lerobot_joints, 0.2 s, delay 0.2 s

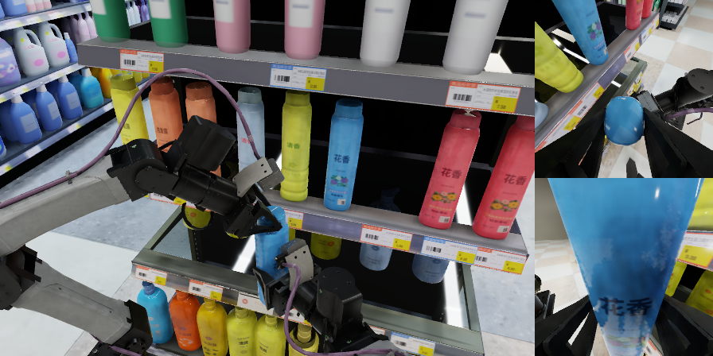R joints 45 44 5 37 -10 -2, 190 1 207, 57 82 -3, 82 -57 4, 60. L joints -48 57 71 -51 7 6, 182 0 335, 44 -67 -59, -84 -55 -1, 44. Camera -325 -160 765, 80 26 -55, 31 -95 0
{"right_j1.pos": 44.7, "right_j2.pos": 43.6, "right_j3.pos": 4.7, "right_j4.pos": 36.9, "right_j5.pos": -10.2, "right_j6.pos": -2.5, "right_grip.pos": 67, "left_j1.pos": -47.5, "left_j2.pos": 57.0, "left_j3.pos": 71.1, "left_j4.pos": -50.8, "left_j5.pos": 7.1, "left_j6.pos": 5.8, "left_grip.pos": 49}

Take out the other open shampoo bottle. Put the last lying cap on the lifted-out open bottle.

{"right_j1.pos": 31.4, "right_j2.pos": 51.9, "right_j3.pos": 7.5, "right_j4.pos": 44.8, "right_j5.pos": -39.4, "right_j6.pos": -2.0, "right_grip.pos": 22, "left_j1.pos": -38.7, "left_j2.pos": 61.1, "left_j3.pos": 73.8, "left_j4.pos": -57.5, "left_j5.pos": 24.9, "left_j6.pos": 22.5, "left_grip.pos": 0}
